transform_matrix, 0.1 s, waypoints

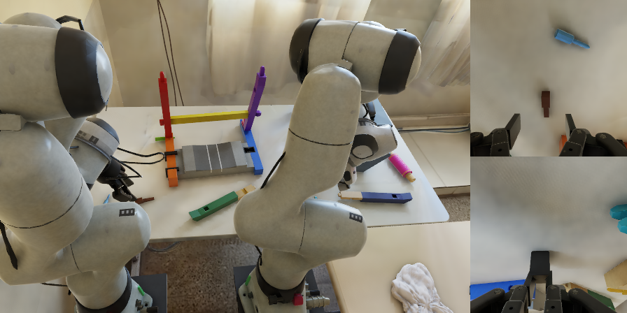R 363 -338 36, 16 69 -71, -98 22 -1, 17. L 319 183 70, 9 -37 -93, 97 24 0, 58. Camera -317 -1 922, 66 -13 -74, -12 -99 7
right matrix: -0.153 -0.975 0.160 0.363 -0.694 0.221 0.685 -0.338 -0.704 -0.006 -0.710 0.036; gripper: 0.017
left matrix: -0.223 0.971 0.091 0.319 0.898 0.241 -0.369 0.183 -0.380 -0.001 -0.925 0.070; gripper: 0.058

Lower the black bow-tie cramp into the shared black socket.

right matrix: -0.144 -0.979 0.145 0.364 -0.691 0.204 0.694 -0.336 -0.709 0.000 -0.705 0.040; gripper: 0.000
left matrix: -0.217 0.972 0.092 0.319 0.897 0.236 -0.375 0.182 -0.386 0.001 -0.923 0.070
